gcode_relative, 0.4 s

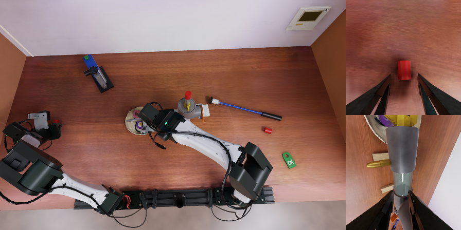R 309 33 138, 50 -3 -87, 86 10 49, 25. L 337 573 19, 63 5 -77, 12 -99 3, 48. Camera 37 15 903, 35 0 -94, -4 -100 -1

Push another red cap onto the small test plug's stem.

T1 G91 G1 X0.0 Y0.0 Z0.0 A0.0 B0.0 C0.0 S26.0
T2 G91 G1 X3.0 Y-0.2 Z-3.3 A0.4 B-0.2 C-0.2 S48.3
